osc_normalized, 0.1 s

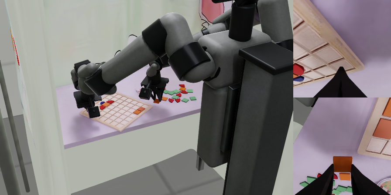R 431 -3 50, 2 -18 -98, 81 59 -9, 24. L 539 274 18, 36 -3 -93, 9 100 0, 0. Camera -724 656 867, 76 -40 -52, -46 -89 0

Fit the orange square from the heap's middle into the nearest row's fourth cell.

[-0.019, 0.093, -0.004, -0.014, 0.002, -0.021, 0.59, 0.001, -0.005, 0.000, 0.000, 0.000, 0.000, 1.00]
